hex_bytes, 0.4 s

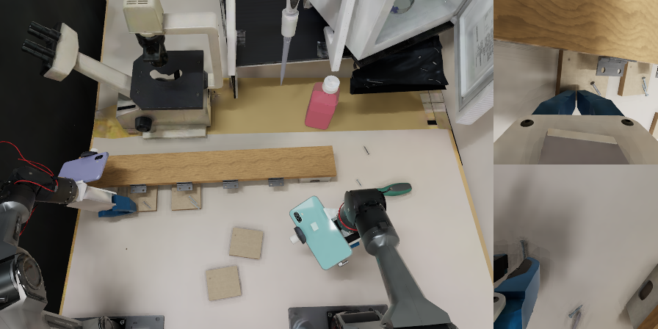R 247 943 193, 1 100 1, -47 0 88, 18. L -303 949 267, 52 84 16, 82 -54 16, 2. Camera 973, 1 92 38, 100 -1 0

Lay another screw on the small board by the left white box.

8357F98EE809812828D958037F97FC800800800FA3
